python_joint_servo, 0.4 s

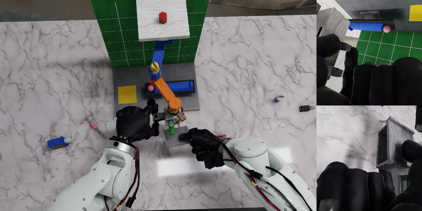R joints -88 -38 56 -110 68 44 -11, 365 -99 130, 33 94 5, -8 -2 100, 25, tips -15 -137 197, -4 -166 189, -30 -137 94, -13 -136 82, 2 -128 80. L joints 85 -62 -40 -108 50 33 5, 418 -23 160, 15 -75 -65, 99 16 4, 16, tips -27 154 183, -18 167 177, -29 139 86, -18 136 76, 1 130 70. Camera 165 -24 1124, 29 0 -96, -2 -100 0
right.servo_j([-1.530, -0.664, 0.984, -1.926, 1.186, 0.762, -0.200])
right.gripper.move(0.025)
right.move_thumb(-0.015, -0.137, 0.197)
right.move_index(-0.004, -0.166, 0.189)
right.move_middle(-0.030, -0.137, 0.094)
right.move_ring(-0.013, -0.136, 0.082)
right.move_little(0.002, -0.128, 0.080)
left.servo_j([1.479, -1.077, -0.705, -1.894, 0.873, 0.574, 0.083])
left.gripper.move(0.016)
left.move_thumb(-0.027, 0.154, 0.183)
left.move_index(-0.018, 0.167, 0.177)
left.move_middle(-0.029, 0.139, 0.086)
left.move_ring(-0.018, 0.136, 0.076)
left.move_little(0.001, 0.130, 0.070)

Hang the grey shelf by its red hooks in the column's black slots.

right.servo_j([-1.473, -0.675, 0.953, -1.911, 1.215, 0.778, -0.228])
right.gripper.move(0.000)
right.move_index(-0.004, -0.166, 0.190)
left.gripper.move(0.000)
